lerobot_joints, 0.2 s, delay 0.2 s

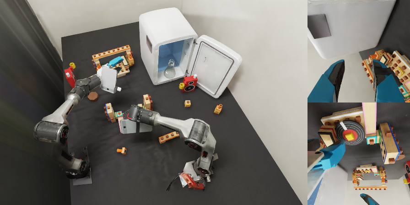R joints 47 103 -86 -25 67 28, 303 3 93, 45 2 -89, -3 100 0, 55. L joints 62 95 -69 -88 23 -30, 534 115 246, 76 -55 -34, -20 31 -93, 54. Camera -191 -45 1030, 51 -3 -86, -3 -100 1
{"right_j1.pos": 46.6, "right_j2.pos": 103.2, "right_j3.pos": -86.0, "right_j4.pos": -25.2, "right_j5.pos": 67.2, "right_j6.pos": 27.7, "right_grip.pos": 41, "left_j1.pos": 62.5, "left_j2.pos": 95.0, "left_j3.pos": -68.6, "left_j4.pos": -88.3, "left_j5.pos": 23.1, "left_j6.pos": -29.7, "left_grip.pos": 41}

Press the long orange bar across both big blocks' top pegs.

{"right_j1.pos": 45.3, "right_j2.pos": 94.2, "right_j3.pos": -82.9, "right_j4.pos": -25.4, "right_j5.pos": 65.3, "right_j6.pos": 21.6, "right_grip.pos": 42, "left_j1.pos": 62.5, "left_j2.pos": 95.0, "left_j3.pos": -68.6, "left_j4.pos": -88.3, "left_j5.pos": 23.1, "left_j6.pos": -29.7, "left_grip.pos": 42}
